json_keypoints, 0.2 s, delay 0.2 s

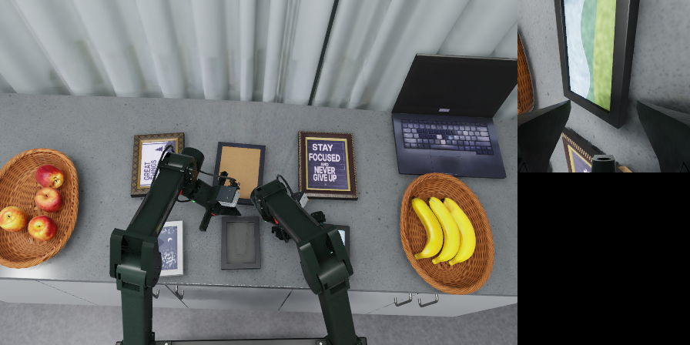R 325 -196 41, -6 -67 -74, 5 74 -68, 70. L 352 21 125, -26 -77 -58, 95 -31 -2, 0. Camera -8 2 1135, 43 -4 -90, -1 -100 4
{"right": {"points": [332.3, -114.8, 129.2, 322.8, -228.6, 71.1, 327.3, -162.6, 10.4]}, "left": {"points": [383.7, 113.9, 194.9, 361.7, 18.4, 124.9, 342.7, 24.6, 125.3]}}

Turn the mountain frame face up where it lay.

{"right": {"points": [332.4, -110.8, 145.0, 323.5, -221.6, 83.1, 327.9, -158.2, 27.0]}, "left": {"points": [374.6, 124.9, 189.8, 354.1, 30.5, 117.9, 334.9, 35.8, 119.2]}}
